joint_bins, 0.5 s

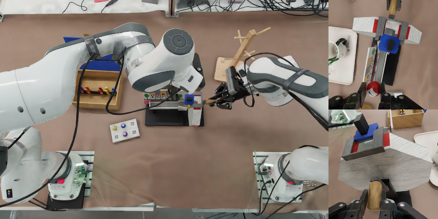R joints 0 -22 36 -157 79 129 -109, 282 -181 205, -12 67 -73, 98 -1 -17, 23. L joints -81 4 18 -107 5 112 14, 280 13 335, 12 2 -99, -97 -19 -12, 25. Camera -43 27 1046, 32 1 -95, 0 -100 -1

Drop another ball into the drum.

128 128 128 128 128 128 128 1 127 155 122 164 127 126 141 0
